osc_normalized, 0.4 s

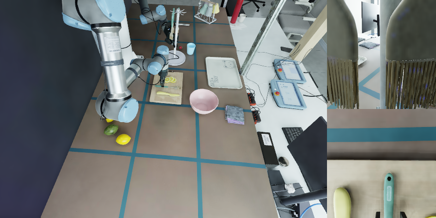R 332 -238 44, 0 0 -100, 4 100 0, 31. L 409 141 132, 47 -81 -36, -87 -50 0, 20. Camera 405 -1138 1005, -4 57 -82, 100 8 1

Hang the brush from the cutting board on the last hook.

[0.001, 0.000, 0.002, 0.000, 0.000, 0.000, 0.28, 0.000, 0.000, 0.000, 0.000, 0.000, 0.000, 1.00]
